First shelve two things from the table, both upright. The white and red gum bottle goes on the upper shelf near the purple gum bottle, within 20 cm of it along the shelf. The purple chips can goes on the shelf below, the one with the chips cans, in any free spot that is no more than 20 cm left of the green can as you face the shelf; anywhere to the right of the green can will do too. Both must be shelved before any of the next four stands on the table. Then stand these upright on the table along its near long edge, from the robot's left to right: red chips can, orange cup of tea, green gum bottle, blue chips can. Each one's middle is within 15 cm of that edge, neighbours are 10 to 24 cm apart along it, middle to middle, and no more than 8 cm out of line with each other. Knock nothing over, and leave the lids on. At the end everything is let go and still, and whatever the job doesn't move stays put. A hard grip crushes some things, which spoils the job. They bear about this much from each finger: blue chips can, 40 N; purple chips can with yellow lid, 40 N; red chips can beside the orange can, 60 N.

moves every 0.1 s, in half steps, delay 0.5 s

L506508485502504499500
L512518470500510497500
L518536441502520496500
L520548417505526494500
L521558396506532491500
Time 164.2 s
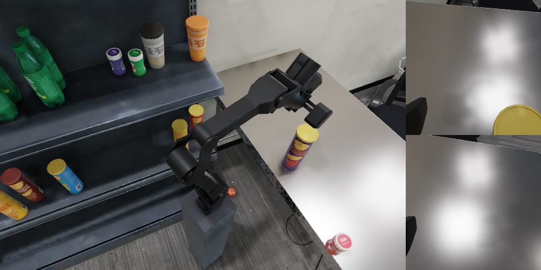C555 R654649286559567545562498422086 L578642381563565543558498418086

L514566391504534489500
L508570388503538490500
L502570388503538490500
L499570390504538489500
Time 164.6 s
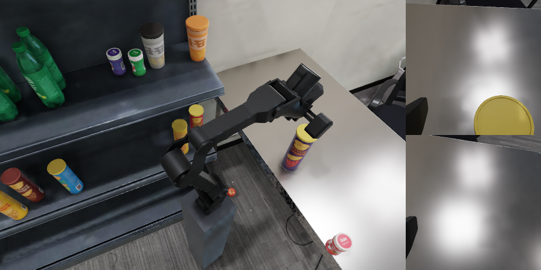C555 R654649286559567545562498422086 L580647372568563537550497413086

L499576390501538489500
L502580395501538489494
L504582396501536489494
L506584400500536490491
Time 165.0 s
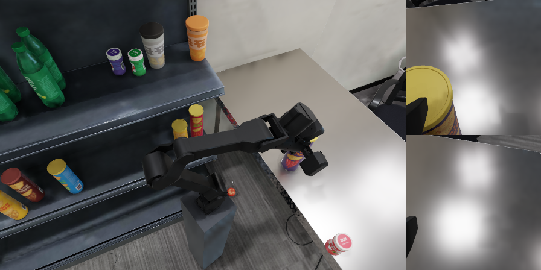C555 R654649286559567545562498422086 L582662348581556518523497403086

L509584400498534491500
L504580406498532491500
L497574411497530490500
L498552438498522494500
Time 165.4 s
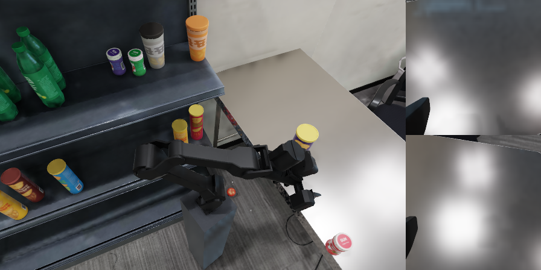C555 R654649286559567545562498422086 L581679326587549495496498400077

L497536457499514496500
L500516480500506497500
L498506494
hold
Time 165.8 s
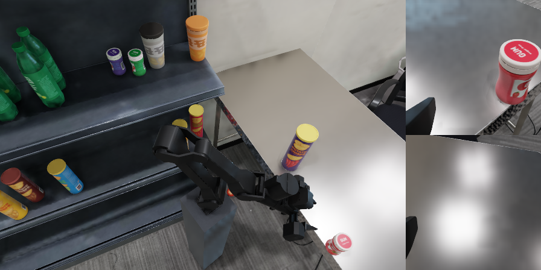C555 R654649286559567545562498422086 L581695308586544475474497404073

hold
hold
hold
L518504494
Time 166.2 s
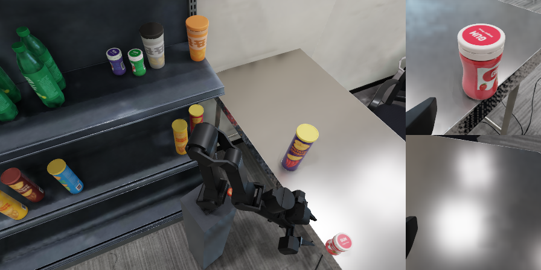C555 R654649286559567545562498422086 L581700302585542469467497406073

L536506488
L563514477
L579522472
L576522474
L564522479
L548520483
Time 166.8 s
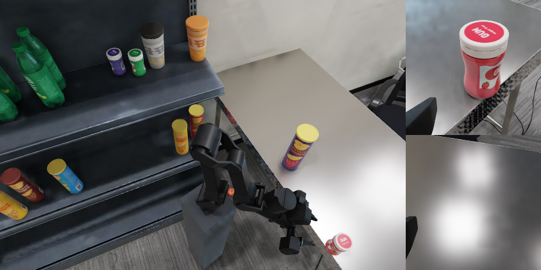C555 R654649286559567545562498422086 L584700301585542469467497406073

L539514488
L521508494500500500495
L507502500500500500495
L500500500500500500492
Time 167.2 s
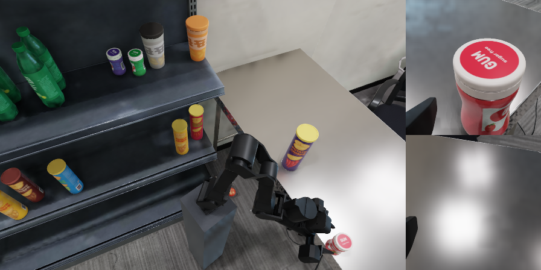C555 R654649286559567545562498422086 L598705297585543469467497406073

L502500499500500500492
L500500500500500500492
L502498499500500500492
L500500500500500500492
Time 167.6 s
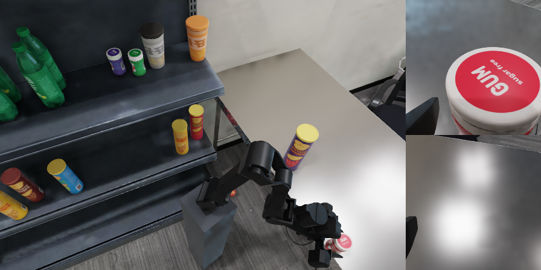C555 R654649286559567545562498422086 L603707295585543469467497405066

L500498500500500500492
L500500500500500500492
L503500500500500500492
L500500500500500500492
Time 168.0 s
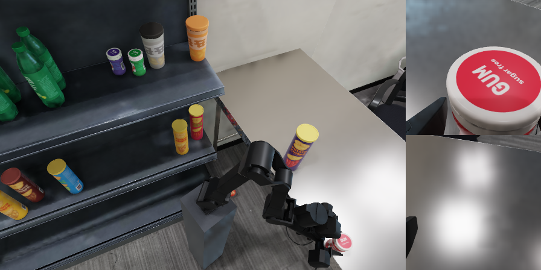C555 R654649286559567545562498422086 L603708295585543470468497405048

L500500500500500500495
L499500498500500500495
L500500500500500500506
hold
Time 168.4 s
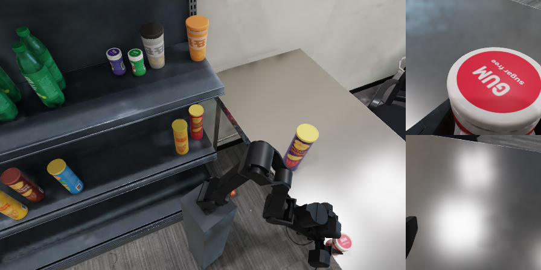C555 R654649286559567545562498422086 L603707295585543469467497405046

hold
hold
L500480503
L498462504
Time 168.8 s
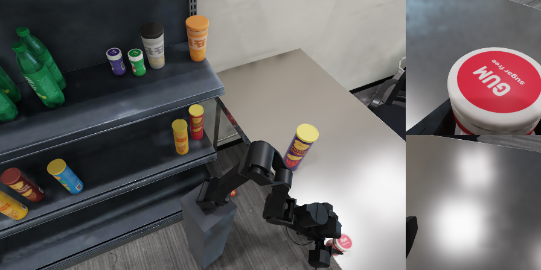C555 R654649286559567545562498422086 L603707295585543469467497406046

L485454527500494500500
L475452547500488500500
L454452578500482500500
L439448595500478500500
L424444601500474500500
L417442599500472500500
L411444594500470500500
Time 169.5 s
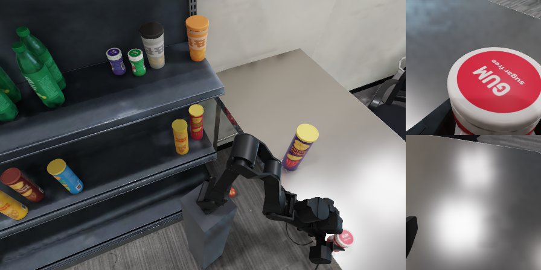C555 R654649286559567545562498422086 L601700298586543471469497405046

L408442591500470500500
L409446595500464500500
L413446600502458499500
L415450606500448497500
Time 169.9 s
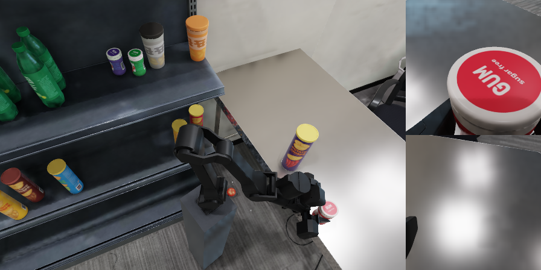C555 R654649286559567545562498422086 L587687318590543487487497401046

L414454609499442498500
L409458608500438500500
L404458601500436500500
L395458590502432499500
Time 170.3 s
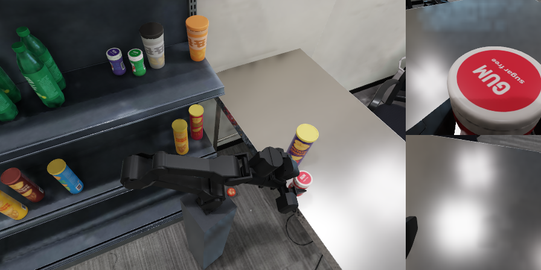C555 R654649286559567545562498422086 L569677337590543510513497401046

L388460584503430498500
L384460572503428498500
L380458567505426496500
L380460557506428495500
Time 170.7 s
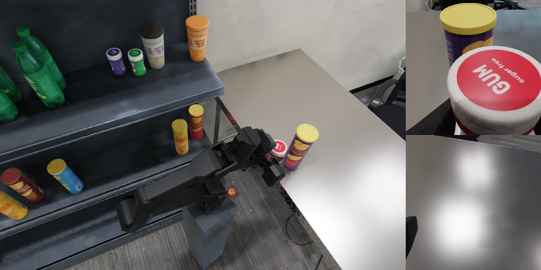C555 R654649286559567545562498422086 L552668358578542547553497415046

L375460553509426496500
L374462539513430497500
L369460530514428499500
L363462512513428500500
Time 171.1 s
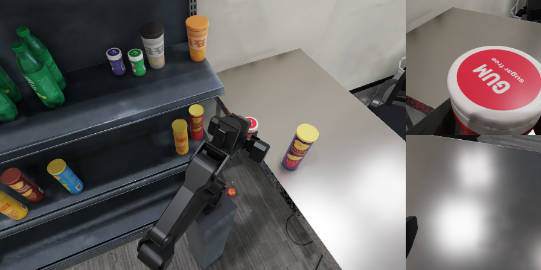C555 R654649286559567545562498422086 L531660373546539580587498451046

L362462497511430501500
L367462478512432503500
L380466468511438504500
L411474470508454504500
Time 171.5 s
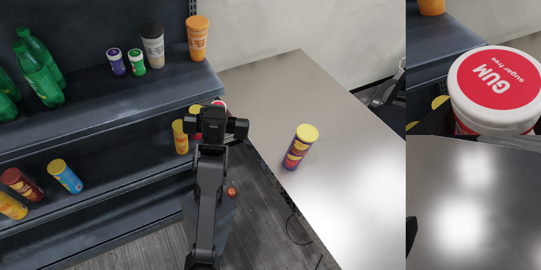C555 R654649286559567545562498422086 L511653381508532594600497493046

L439482473505468504500
L473490488502486503500
L492496496
hold
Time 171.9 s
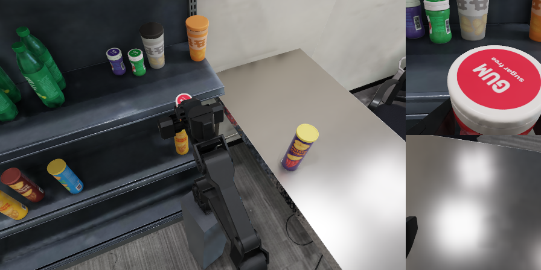C555 R654649286559567545562498422086 L486646381462525589592497540046

hold
hold
hold
L482496509496496498500
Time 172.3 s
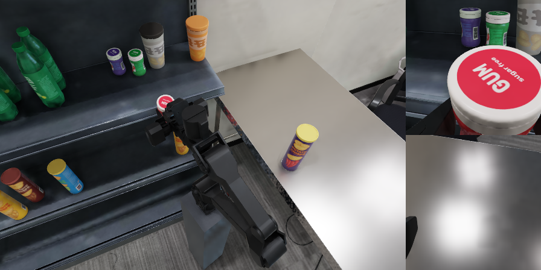C555 R654649286559567545562498422086 L475644378445521581582497557046

L463490518494492495500
L429484532488484491500
L402482540485478487500
L378482545485476487500
L370482547487478487500
L368488548490480490500
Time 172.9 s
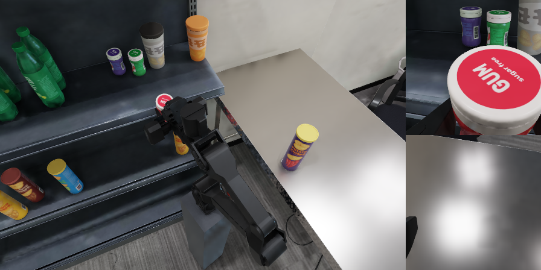C555 R654649286559567545562498422086 L472643380443524578580497559046

L368490548495482494500
L373500552498488497500
L375502551499490498500
L403514541499492498500
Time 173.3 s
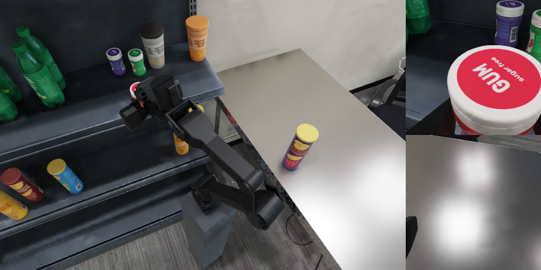C555 R654649286559567545562498422086 L449640390435539566570497571046

L426522532
L459536516
L479548506501498502500
L495542504
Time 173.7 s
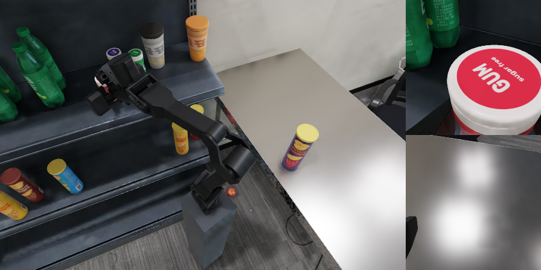C555 R654649286559567545562498422086 L423640400430543557563497578046

L500532503
L499514498
L500508500
hold
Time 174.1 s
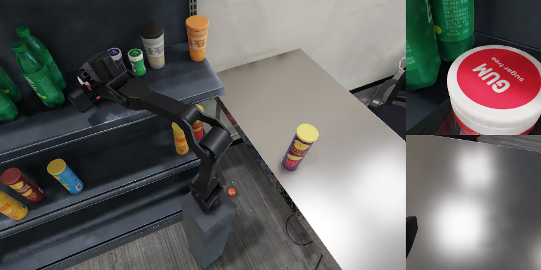C555 R654649286559567545562498422086 L413645404429543556561497580046

hold
hold
hold
hold
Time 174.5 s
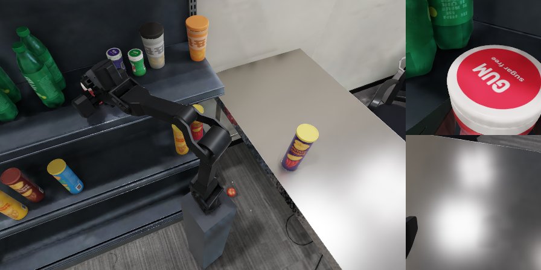C555 R654649286559567545562498422086 L413651405429543556561497579046

hold
L500502500
L500506500
L500506500
L500510500
L500500500
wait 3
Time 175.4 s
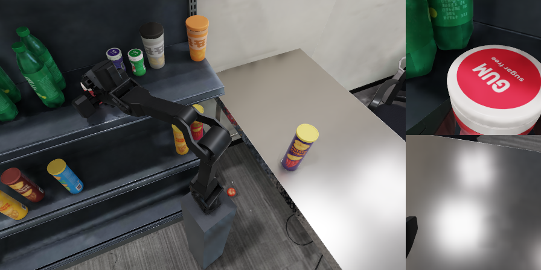C555 R654649286559567545562498422086 L413651405428542556561497579046

hold
L499502498501500502529
L500502500501500502529
L515494486500500500518
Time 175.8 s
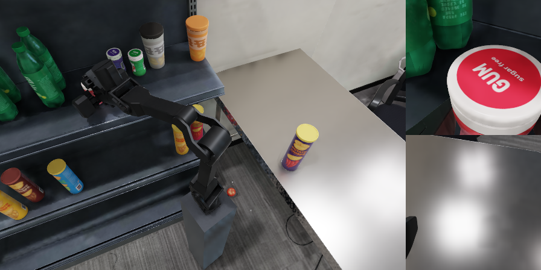C555 R654649286559567545562498422086 L413651405429542556561497579046

L532486476
L561472458
L584464445
L612474449500508500500
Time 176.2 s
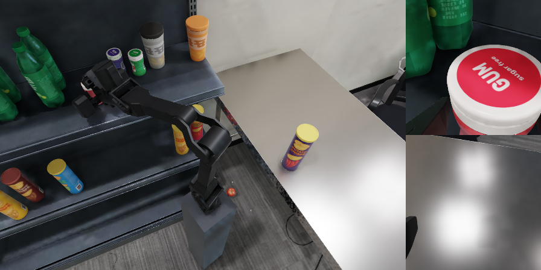C555 R654649286559567545562498422086 L413651405428542556561497579077

L629490461499516498500
L640502466498522497500
L640504466496524495500
L642510474495532496500
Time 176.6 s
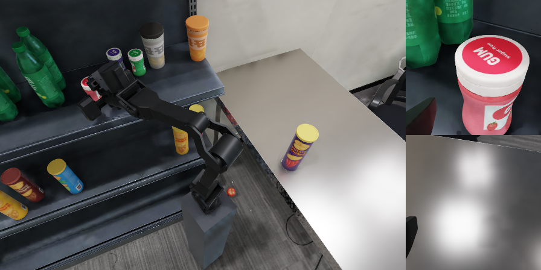C555 R654649286559567545562498422086 L424646397429542556561497579074

L645512485496538498500
L646518499496548498506
L644522510494556499506
L644526513494562499510
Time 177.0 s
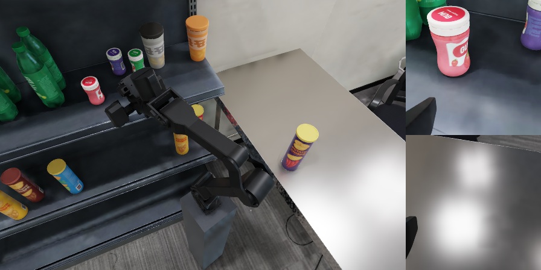C555 R654649286559567545562498422086 L451644389437544564570497571074

L645528512494566499505
L644530498494568499500
L643532483494572499500
L642532472493574500500
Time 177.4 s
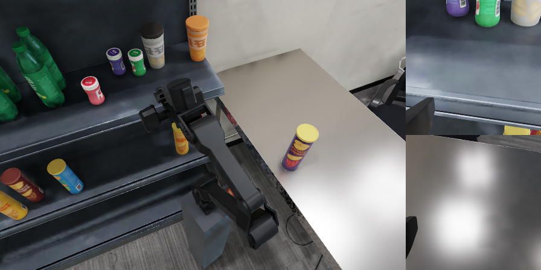C555 R654649286559567545562498422086 L477646386457547577587498549079

L640532466494574502500
L640532463496574501500
L639534464497572502500
L640530459497568502500
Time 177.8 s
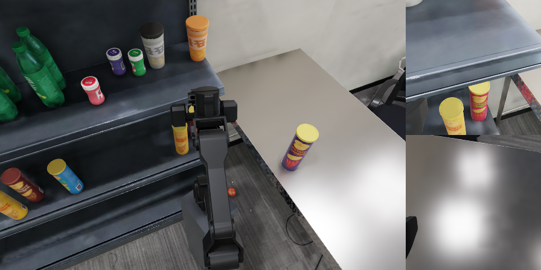C555 R654649286559567545562498422086 L505651386496550586600498505086

L639530454497566502500
L625528442497560502500
L614528435497554502500
L581520445500540503500
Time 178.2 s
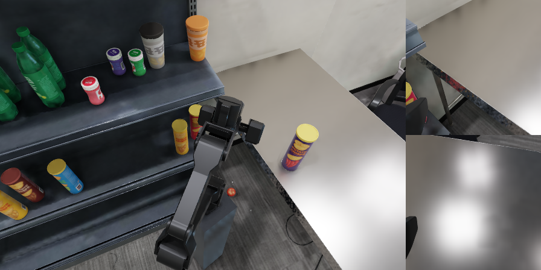C555 R654649286559567545562498422086 L534658377543553573587498450086

L552514460500526500500
L523506480500512500500
L508504494
hold
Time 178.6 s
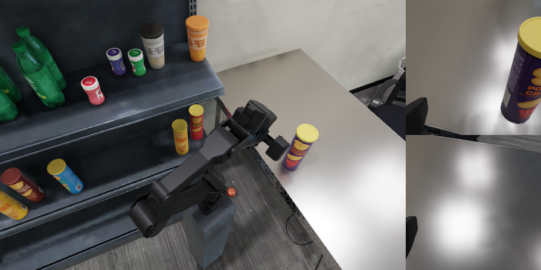C555 R654649286559567545562498422086 L559664366568557546557498418086

hold
hold
hold
hold
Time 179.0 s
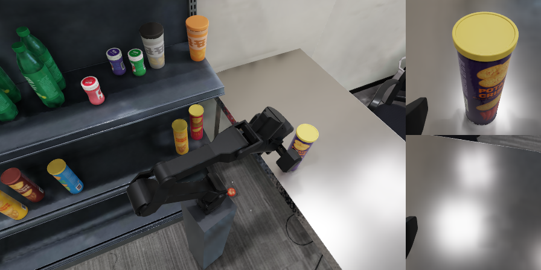C555 R654649286559567545562498422086 L565666361572558538548498412086

L517510509
L533522517499502498500
L558534529
L571542536
L567546534
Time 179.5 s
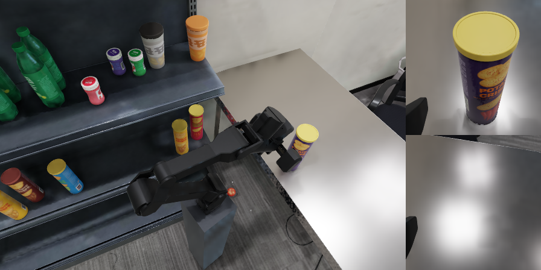C555 R654649286559567545562498422086 L565666361572557538548498412086

L559540531
L544532524
L533522517
L517510509500500500495
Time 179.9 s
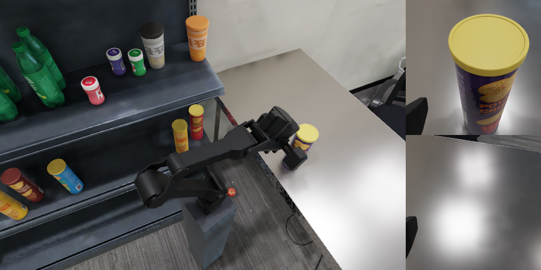C555 R654649286559567545562498422086 L575672366573557537547497412086

L506502505500500500495
L503498500502500499491
L502500499500500500491
L499500498500500500491
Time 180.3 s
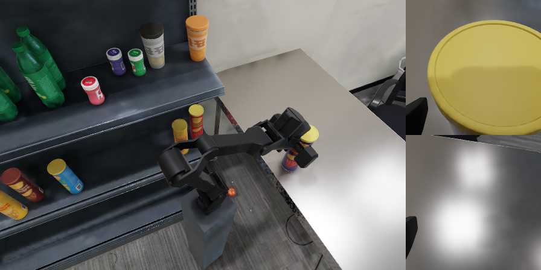C555 R654649286559567545562498422086 L585679371573557537547497412086

L500498500500500500491
L500500500500500500495
L500498500502500499491
L500500500500500500495
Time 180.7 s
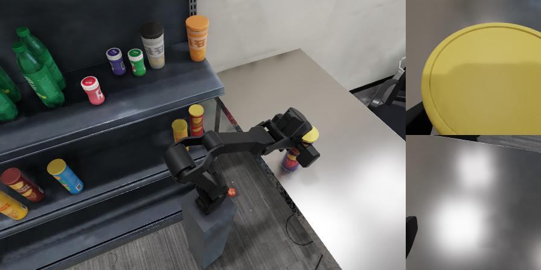C555 R654649286559567545562498422086 L586679372573557537547497412068

L500500500500500500495
L500500500500500500495
L500500500500500500506
hold
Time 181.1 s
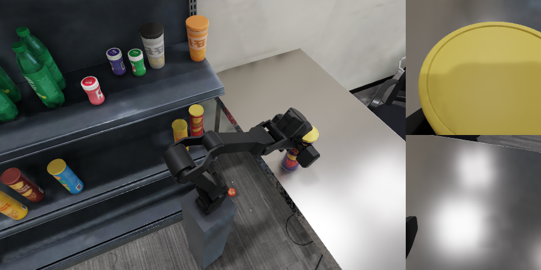C555 R654649286559567545562498422086 L585679372573557537547497412063

hold
hold
hold
hold
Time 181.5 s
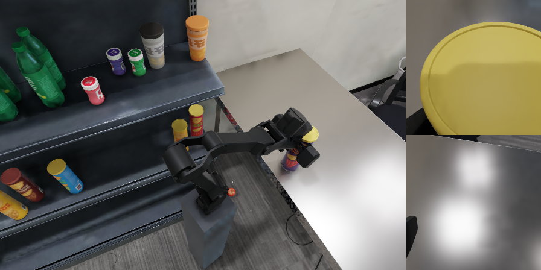C555 R654649286559567545562498422086 L585679372573557537547498412062

L498480501
L495462504
L474454515500492500500
L452458527500484500500
L413460541502472499500
L387462549502464499500
L368466545500458500500
L364472539500454500500
L366498542500450500500
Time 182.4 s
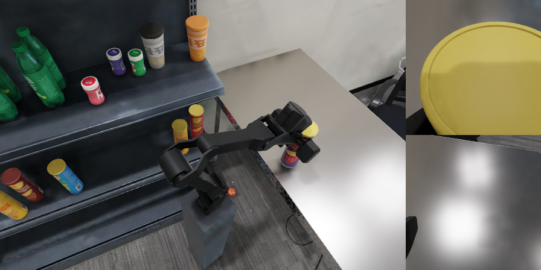C555 R654649286559567545562498422086 L581672374570558541552497414062

L368526548500446500500
L381558556500448500500
L391576558502452499500
L397586556502454499500
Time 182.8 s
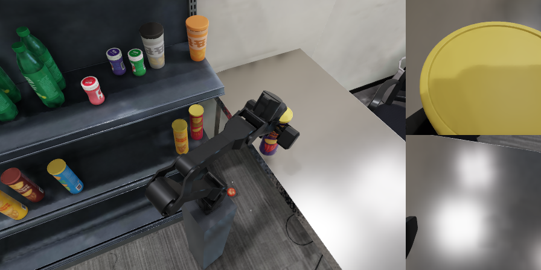C555 R654649286559567545562498422086 L557666383556558559573498432062

L397590549500456500500
L395590540500456500500
L390590534502456499500
L387588524502456499500
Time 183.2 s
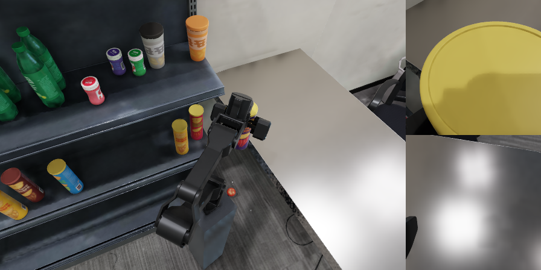C555 R654649286559567545562498422086 L533675394532558575593498463062

L384586516500458500500
L384588506500458500500
L384586500501458502500
L384584490503458500500
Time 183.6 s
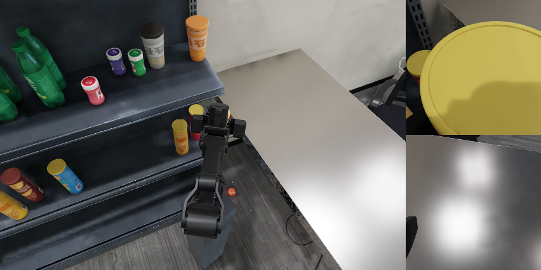C555 R654649286559567545562498422086 L513694403507558581600498493062

L384584483502458499500
L379578480502458499500
L374572481501460502500
L367554491501466502500
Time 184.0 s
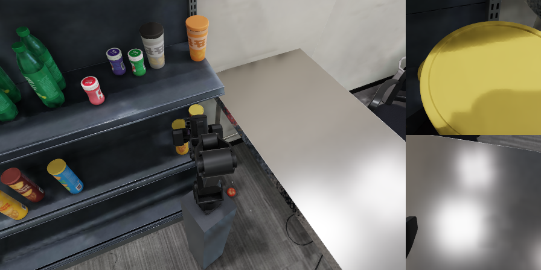C555 R654649286559567545562498422086 L491712406483558580597497522062

L362538500500470500500
L361512516500480500500
L361498523500484500500
L390500521500490500500
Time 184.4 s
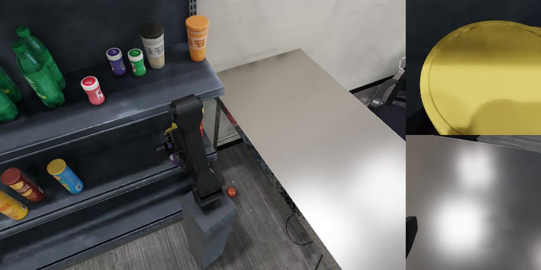C555 R654649286559567545562498422086 L467728403460557572586497550062

L415508515500494500500
L452530507
L472544503
L493542500
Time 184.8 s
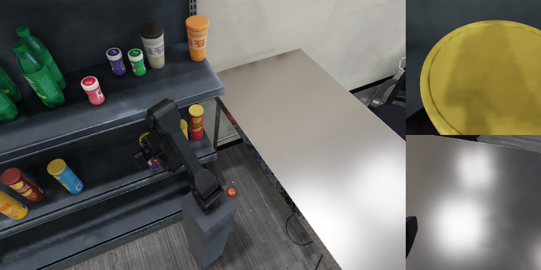C555 R654649286559567545562498422086 L439733405450558564577497563062

L497528502
L498514501
L498504501
hold
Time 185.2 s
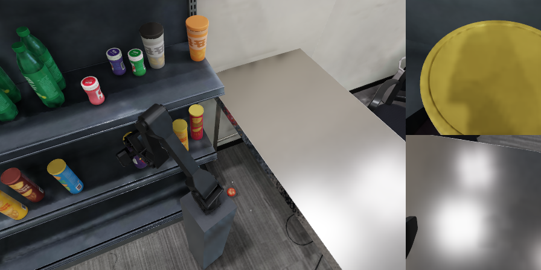C555 R654649286559567545562498422086 L428739407448558562575497566062

hold
hold
L500504503
L500506500
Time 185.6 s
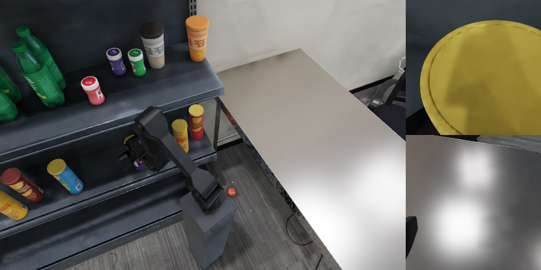C555 R654649286559567545562498422086 L428743407448558562575497566062

L500500500
L500500500
hold
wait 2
L500502500500500500524
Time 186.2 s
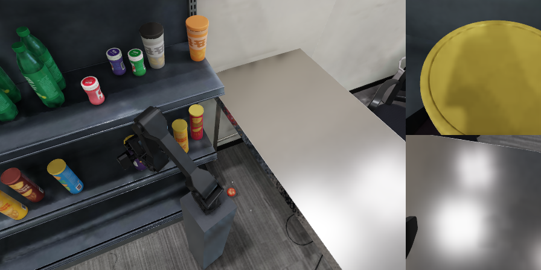C555 R654649286559567545562498422086 L427743407448557563575497566062

L501502502500500500524
L510492487500500500515
L521478474
L540462457
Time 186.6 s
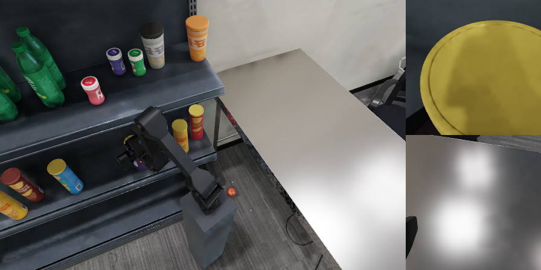C555 R654649286559567545562498422086 L427743407448558563575497566062

L553452444
L572450460500504500500
L587458481500510500500
L609462507500516500500
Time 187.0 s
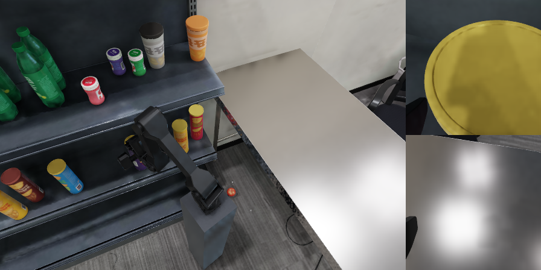C555 R654649286559567545562498422086 L429742406448558563575497566086

L623466516500518500500
L630470534500520500500
L628474543499520498500
L619478563496518498495
